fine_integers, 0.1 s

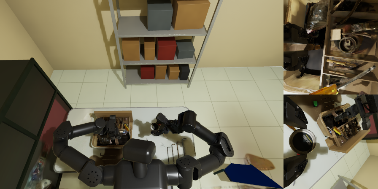R 357 -95 274, 32 56 -77, 87 -50 0, 68. L 333 222 100, -1 0 -100, 13 -99 0, 17. Camera -112 -24 1392, 57 2 -82, 0 -100 -2
35675,-9475,27436,-23080,-13356,-8368,6784,33261,22205,9979,-31337,-2034,194,1661

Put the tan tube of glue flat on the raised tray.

35676,-9474,27440,-23073,-13373,-8353,5680,33946,22041,14986,-31407,-1997,-21,32
